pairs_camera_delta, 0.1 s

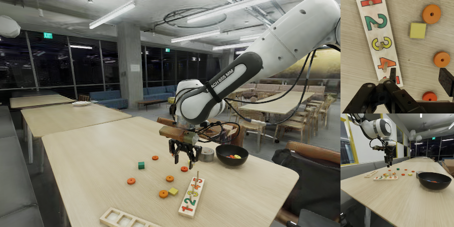R 56 213 690, -4 97 23, -84 -15 53, 61. Camera 482, -1 -97 -24

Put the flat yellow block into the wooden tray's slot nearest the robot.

position x=-29 y=+20 z=-18 rotation rx=+0.7 ry=+3.3 rz=-1.6 grip=-1
